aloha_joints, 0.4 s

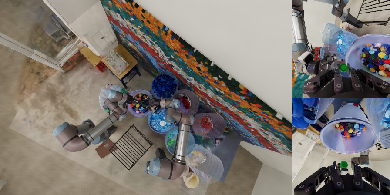R joints 102 -66 75 -83 -31 -121, 524 101 349, -33 81 -48, -86 -47 -20, 56. L joints 67 -88 112 -152 -133 -48, 511 121 352, 16 -80 -58, -11 57 -82, 28. Camera 476 56 1569, 8 4 -100, 43 -90 0
[1.172, -1.531, 1.951, -2.648, -2.315, -0.846, 0.32, 1.789, -1.155, 1.310, -1.441, -0.539, -2.116, 0.64]

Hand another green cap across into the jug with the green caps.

[1.172, -1.531, 1.951, -2.648, -2.315, -0.846, 0.00, 1.796, -1.154, 1.322, -1.463, -0.537, -2.102, 0.63]
